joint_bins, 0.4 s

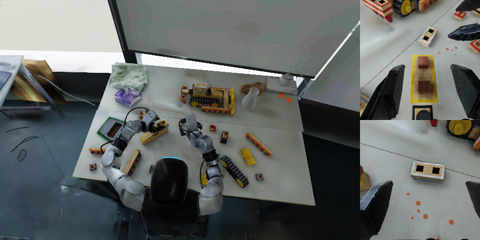R joints -54 -18 16 5 56 64 -30, 425 -50 80, 78 22 -59, 28 -96 1, 81. L joints -63 58 -46 17 -58 29 -36, 407 97 114, 50 -69 -52, -80 -59 1, 51. Camera -153 -39 1107, 51 3 -86, 7 -100 0

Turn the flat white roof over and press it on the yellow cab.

136 142 139 154 106 88 133 255 129 128 128 127 128 127 130 158
